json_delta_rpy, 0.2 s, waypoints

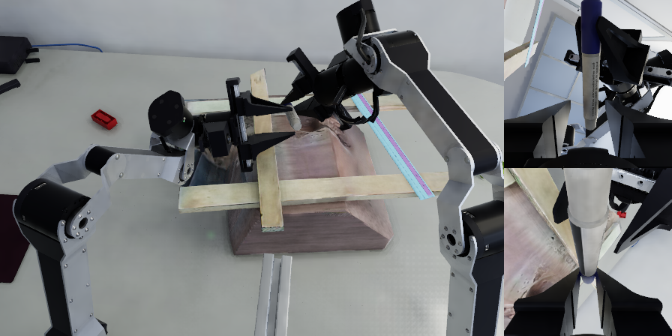R 436 -7 270, 26 65 -71, 25 66 70, 18. L 363 -5 300, 7 -98 18, 42 19 89, 40. Camera -113 4 777, 61 6 -79, 10 -99 0

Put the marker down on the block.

{"right": {"position": {"x": -0.1, "y": 0.1, "z": -0.1}, "grip": 0.00}, "left": {"position": {"x": 1.9, "y": -8.7, "z": 3.5}, "rotation": {"roll": -0.4, "pitch": -0.1, "yaw": 0.4}, "grip": 0.00}}
